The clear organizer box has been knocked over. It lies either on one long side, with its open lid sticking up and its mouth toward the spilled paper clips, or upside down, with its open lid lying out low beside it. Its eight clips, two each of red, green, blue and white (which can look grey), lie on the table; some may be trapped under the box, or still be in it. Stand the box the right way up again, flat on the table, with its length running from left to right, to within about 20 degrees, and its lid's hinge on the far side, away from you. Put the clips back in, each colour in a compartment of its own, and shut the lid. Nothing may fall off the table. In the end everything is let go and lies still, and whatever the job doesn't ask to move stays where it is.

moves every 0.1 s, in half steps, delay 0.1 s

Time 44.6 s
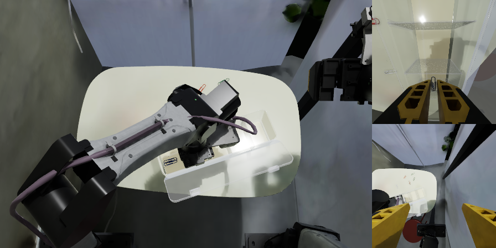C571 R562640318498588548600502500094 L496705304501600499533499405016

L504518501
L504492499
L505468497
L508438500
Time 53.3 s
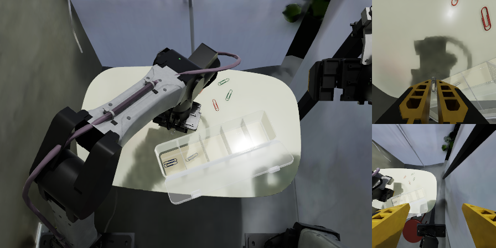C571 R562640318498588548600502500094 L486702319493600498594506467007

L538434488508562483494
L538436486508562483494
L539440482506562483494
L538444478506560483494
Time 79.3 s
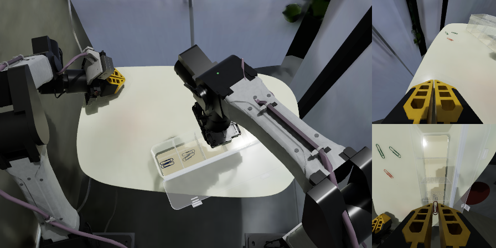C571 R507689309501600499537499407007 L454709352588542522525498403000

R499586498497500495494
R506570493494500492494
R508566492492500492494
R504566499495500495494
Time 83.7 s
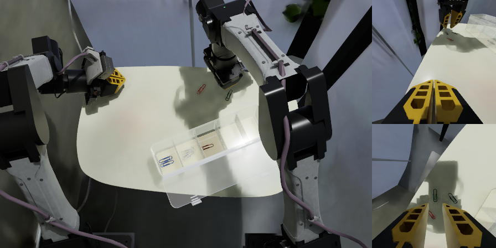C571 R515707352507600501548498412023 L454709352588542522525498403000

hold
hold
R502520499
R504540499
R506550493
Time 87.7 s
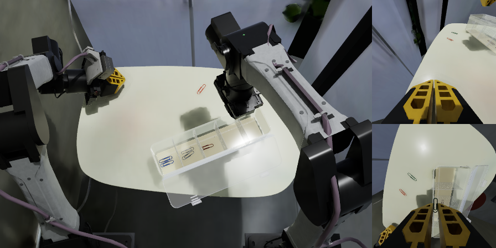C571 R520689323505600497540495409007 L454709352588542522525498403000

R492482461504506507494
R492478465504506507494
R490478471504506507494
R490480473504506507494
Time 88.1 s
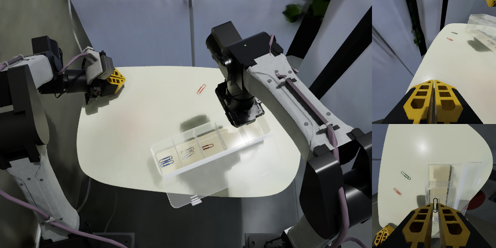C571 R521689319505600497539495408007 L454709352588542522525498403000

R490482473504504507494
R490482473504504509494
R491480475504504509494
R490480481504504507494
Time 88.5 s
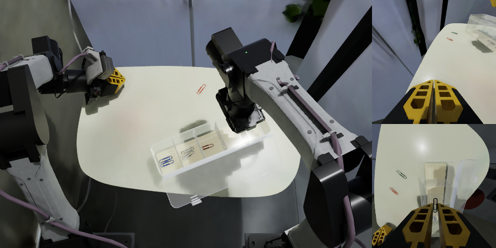C571 R521689316505600497539495408007 L454709352588542522525498403000

R489482487504504507494
R488482489504504507494
R490482490503504507494
R490482490504504507494
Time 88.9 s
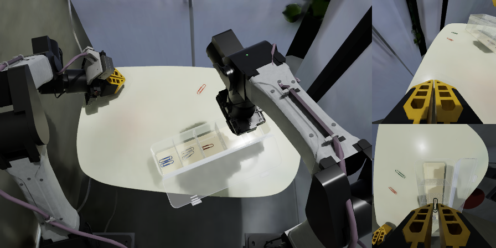C571 R521689315505600497538495408007 L454709352588542522525498403000

R490482491504502507494
R492486492503502505494
R495492495
R499498498
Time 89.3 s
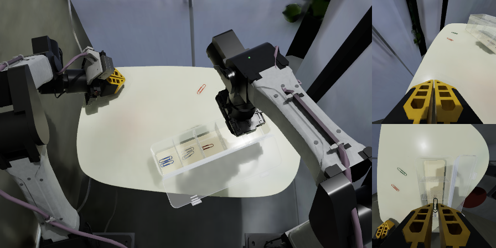C571 R520687314502600499537498407007 L454709352588542522525498403000

hold
hold
hold
R499522504
R498546508
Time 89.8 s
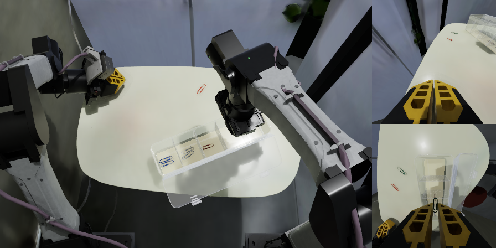C571 R519687314502600499537498407007 L454709352588542522525498403000

R500572502
R503588497
R505592495493498496494
R506590493491498496494
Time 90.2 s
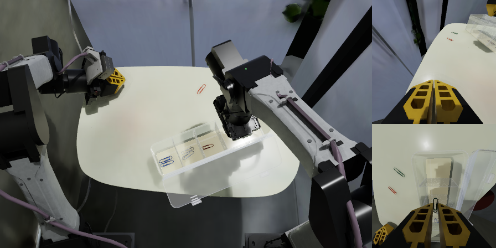C571 R519697315500600502537502407007 L454709352588542522525498403000

R506566493491498496514
R506544493493498496507
R504524499495498497500
R504516501495498497500
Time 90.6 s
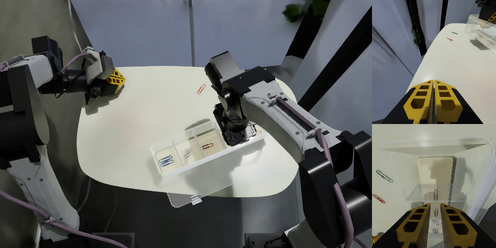C571 R519705315500600501537500407015 L454709352588542522525498403000

R502490500495498497500
R501464502495498497500
R497436512
R493416521
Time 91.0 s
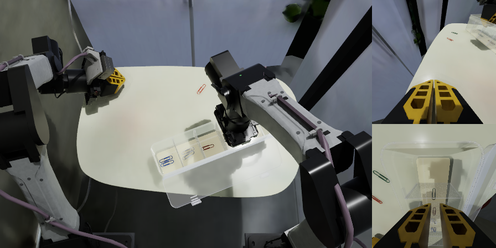C571 R520701313503600496537495407014 L454709352588542522525498403000

R492436543508484502500
R493460566510470502500
R499482578506456499500
R506500579501450494500
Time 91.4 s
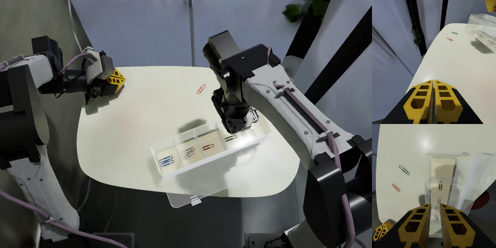C571 R517691321500600501545501411014 L454709352588542522525498403000

R510512574499448494506
R510514572502446492506
R511524568502444492506
R514532565502444492500
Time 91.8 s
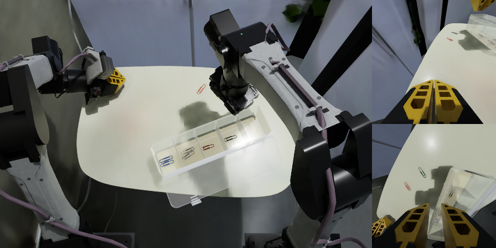C571 R517692331501600502565501424020 L454709352588542522525498403000

R514544557500446492505
R511546550502452492500
R511544543502458492500
R510538535502464492500
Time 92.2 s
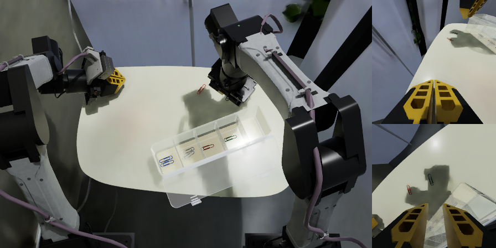C571 R518698336501600502579500438024 L454709352588542522525498403000

R511534533501472494500
R512530529501476494500
R512528527501480494500
R511528525501482494500
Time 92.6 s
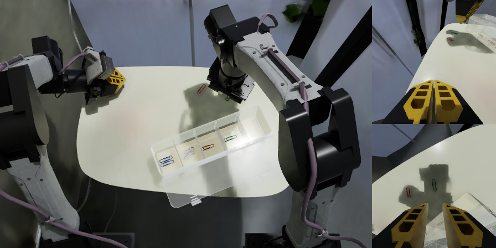C571 R518702339502600503587500450024 L454709352588542522525498403000

R511530525501484494500
R511532523499484494500
R514528520499488494500
R513522515499490496500
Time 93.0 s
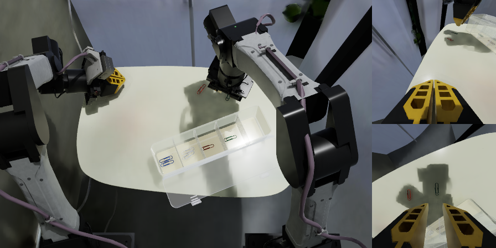C571 R518704340502600504589500455024 L454709352588542522525498403000

R513518515499494496500
R511518513499496496500
R511518513
R512518511
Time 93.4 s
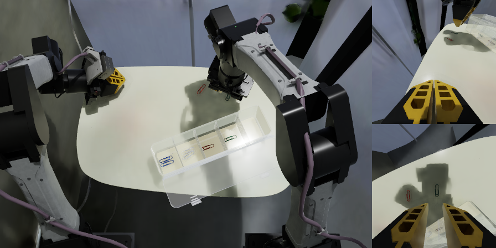C571 R518704341502600504590500457024 L454709352588542522525498403000

R510514510
R506506510
R500500508
R499496506
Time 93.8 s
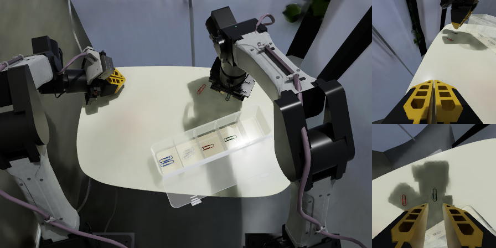C571 R520707341504600503591498458024 L454709352588542522525498403000

R499496504
hold
hold
hold
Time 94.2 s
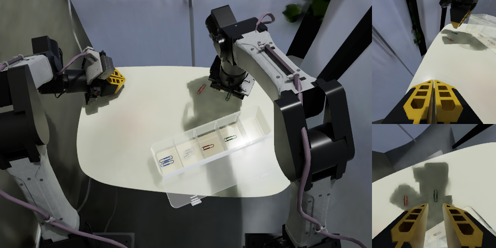C571 R519706342503600504591499458024 L454709352588542522525498403000

hold
R502522499
R503542497
R504552491
R510558476489500495500
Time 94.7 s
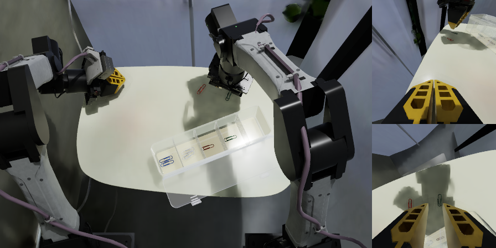C571 R519708345502600508591502458024 L454709352588542522525498403000

R510544476491500496500
R509530479493500496500
R508520481494500499500
R506518483494500499500
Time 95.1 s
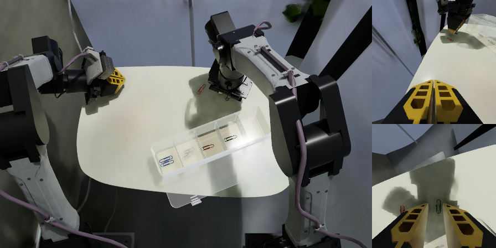C571 R519712344503600507591500458024 L454709352588542522525498403000

R506518481492500498500
R506518481492498498500
R506516481492498498500
R506516481492500498500
R506516481494500499476
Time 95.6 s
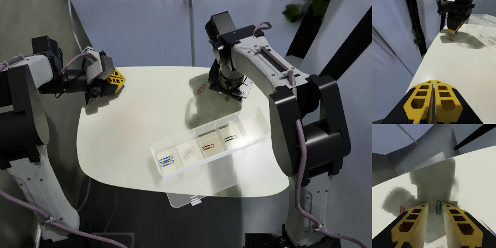C571 R519713344503600507591500458024 L454709352588542522525498403000

R506516481494500499476
R499514485494500501493
R497514485494500501494
R497514485494500501494
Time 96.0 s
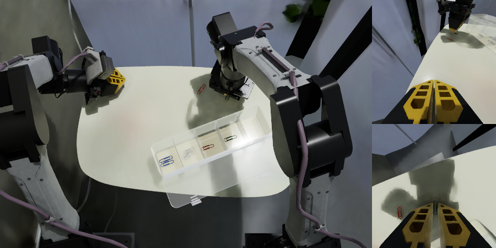C571 R520713344504600507591499458007 L454709352588542522525498403000

R497514485494500501494
R495494485494500501494
R495474485494500501494
R493438494
R487402511
R478380534511514507494
R477376538514528509494
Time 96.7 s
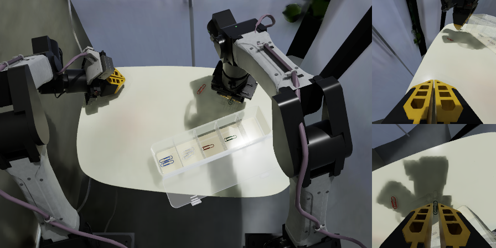C571 R522706340507600498591493458007 L454709352588542522525498403000

R481388520512542509494
R483396510512548509494
R485418484512552509494
R485432466514554509494
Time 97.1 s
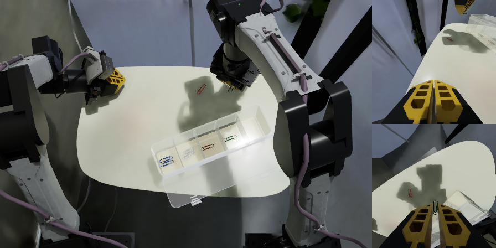C571 R521693341506600497581493441007 L454709352588542522525498403000

R487444440512556509494
R487454423510556509494
R485462449511542507494
R486468454511538507494
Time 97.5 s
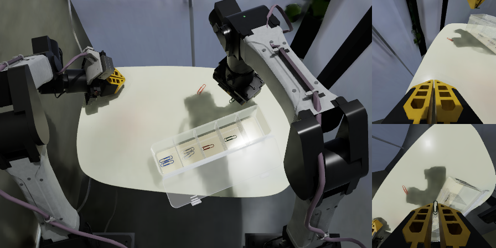C571 R521690331506600495566493426007 L454709352588542522525498403000

R488474456511536507494
R487474448509536506494
R486468470511528507494
R487468476511524507494
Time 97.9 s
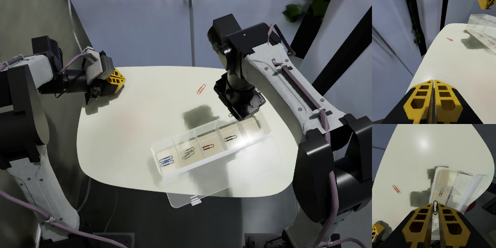C571 R521691322506600494554492416007 L454709352588542522525498403000

R488472479511522507494
R487474476511520507494
R486472480510518509494
R488472483510516509494
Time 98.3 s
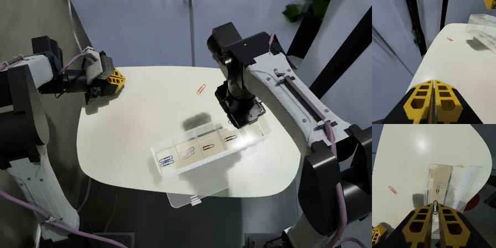C571 R521691318505600494546493412007 L454709352588542522525498403000

R489474485509514506494
R487474485509514506494
R487474485509514506494
R488474489511512507494
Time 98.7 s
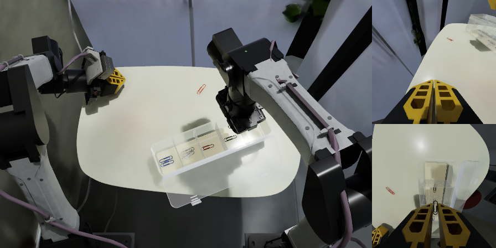C571 R521691315505600494541492409007 L454709352588542522525498403000

R489472495511508507494
R487472501511506507494
R487474501509504506494
R487474501509504506494
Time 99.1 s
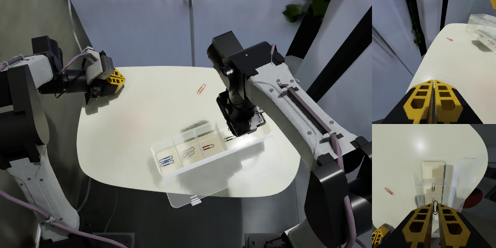C571 R521691314505600494538493408007 L454709352588542522525498403000

R489474502509502506494
R491478502509502506494
R493484504505502503494
R495492503
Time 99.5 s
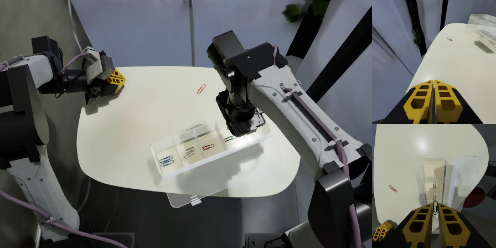C571 R520688314502600498537497407007 L454709352588542522525498403000

R497496503
R499496506
R499496506
R499496506
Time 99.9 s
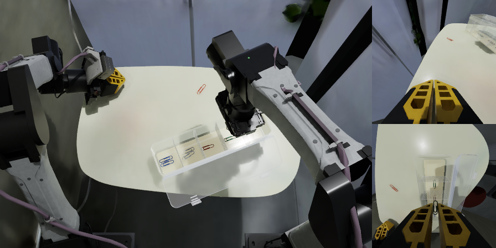C571 R520688314502600498537497407007 L454709352588542522525498403000

hold
hold
hold
hold
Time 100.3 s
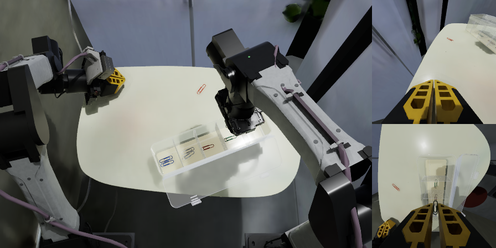C571 R519687315502600499537498407007 L454709352588542522525498403000

hold
R500528498
R503552497500502500494
R507582489
R511598480491502496494
R511596480491502496494
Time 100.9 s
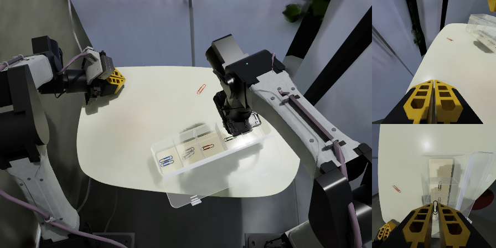C571 R518695317499600503537503407007 L454709352588542522525498403000

R511594478489502495494
R511568478489500495514
R511546480491500496507
R508528481493500496500
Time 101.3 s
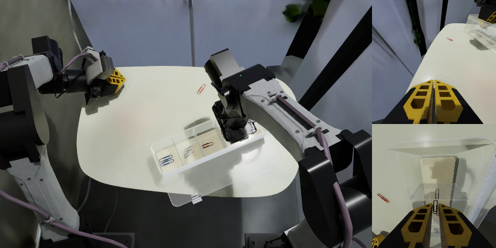C571 R518704316500600502537501407012 L454709352588542522525498403000

R508520483493500496500
R507494485493500496500
R507468487493502496500
R503440495
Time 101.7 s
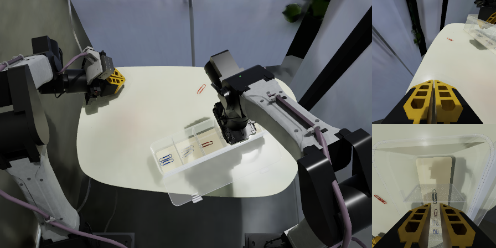C571 R519704315501600499537499407014 L454709352588542522525498403000

R499420504
R485438531506490501500
R470460559508478502500
R466484566504472499500
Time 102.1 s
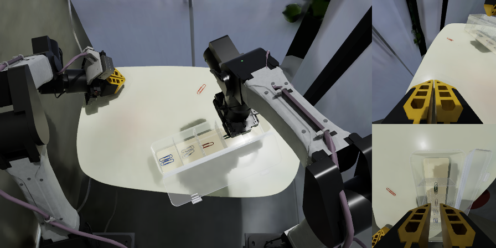C571 R518693318501600500538499407014 L454709352588542522525498403000

R468514560497464493506
R468526560498458491506
R473524555500460492500
R475534554500460492505
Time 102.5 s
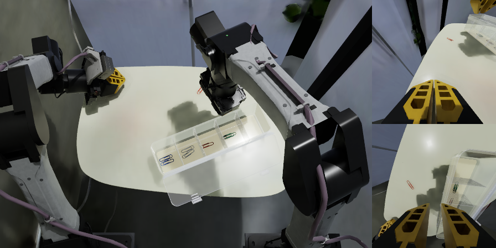C571 R511693330500600502551501414019 L454709352588542522525498403000

R478542552500460492505
R479548548498462489500
R487536528498470491500
R490532524500474492500
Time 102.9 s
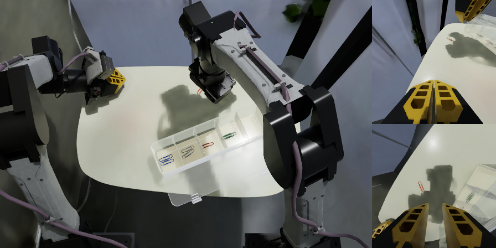C571 R507699338502600501565500424023 L454709352588542522525498403000

R490528526501476494500
R489530528501478494500
R493532523499480494500
R494528517499482494500
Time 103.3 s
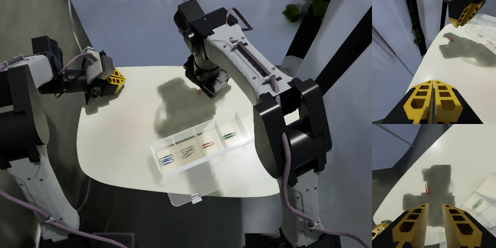C571 R505702343502600502572500430023 L454709352588542522525498403000

R494524515501484494500
R494524515501486494500
R494524515501486494500
R496526516501488494500
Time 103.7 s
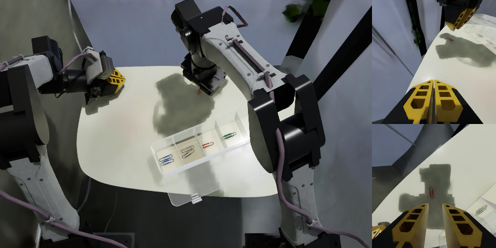C571 R503704345503600503576500434023 L454709352588542522525498403000

R497524512499488494500
R501518506499490494500
R501516502499492494500
R502514500499494494500
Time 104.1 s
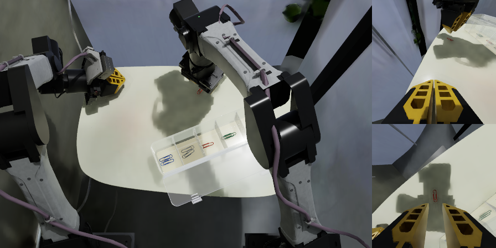C571 R503705347503600503578500437023 L454709352588542522525498403000

R502514500499496496500
R502514500499496496500
R502512499
R502508499
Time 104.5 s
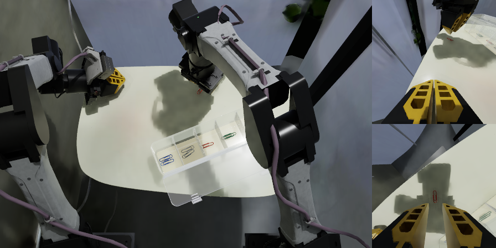C571 R503706347504600503578499438023 L454709352588542522525498403000

R502504500
hold
hold
hold
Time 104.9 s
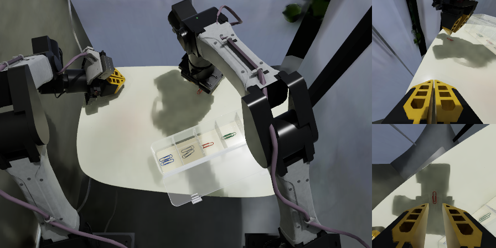C571 R503707347505600503579498439023 L454709352588542522525498403000

R497522495
R495544495500498500500
R499552487
R505552479491498496500
R506536483493500496500
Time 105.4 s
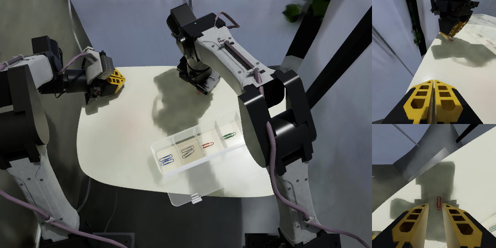C571 R501712348504600505580500439023 L454709352588542522525498403000

R505522487
R505520487
R505520487
R507520487
R505520487
R507520487
R507520485
R506520485494500499477
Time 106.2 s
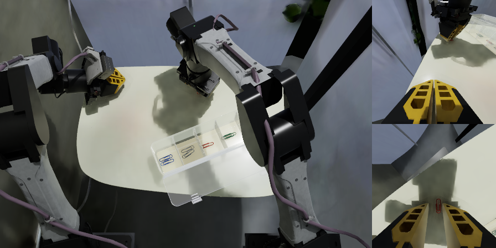C571 R501713348504600505580500440023 L454709352588542522525498403000

R506520485494500499477
R506520485494500499493
R506520483494500499494
R506518483494500499494
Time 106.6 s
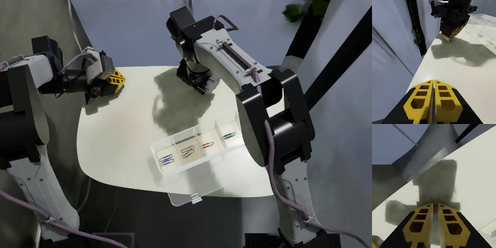C571 R501713348504600506580500440007 L454709352588542522525498403000

R506518483492500498494
R506498483492500498494
R506478483492500498494
R500442492
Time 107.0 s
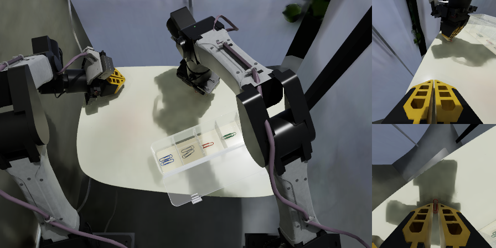C571 R502713348505600505580499440007 L454709352588542522525498403000

R492408506
R484384523508510508494
R485382519510520510494
R494398488508532510494
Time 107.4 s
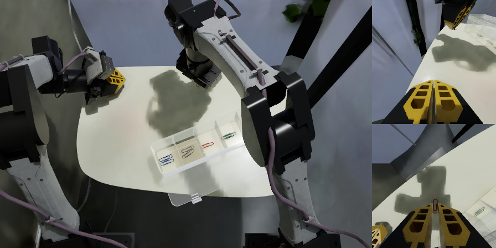C571 R502700347506600502579496439007 L454709352588542522525498403000

R497406469507542512494
R504428437504544511494
R509440416504542509494
R507454426504534509494
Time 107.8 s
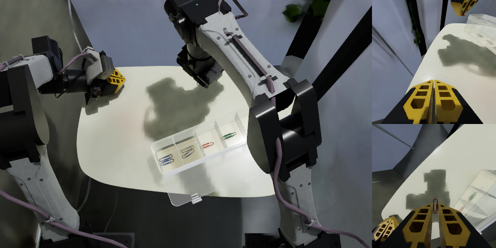C571 R503692342506600501569497427007 L454709352588542522525498403000

R506466428504532509494
R510474422502534509494
R510474430500530508494
R506470431502530509494
